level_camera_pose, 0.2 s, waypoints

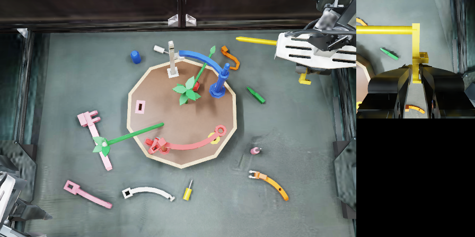R 258 542 224, 16 98 11, 97 -14 -20, 8. L -243 506 -80, 46 87 -19, 36 1 93, 24. Camera 718, -1 98 22, 100 1 0
R565636306516598511597486480008 L439627230546587481536501593024

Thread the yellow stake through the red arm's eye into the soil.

R560624305519595526598483491000
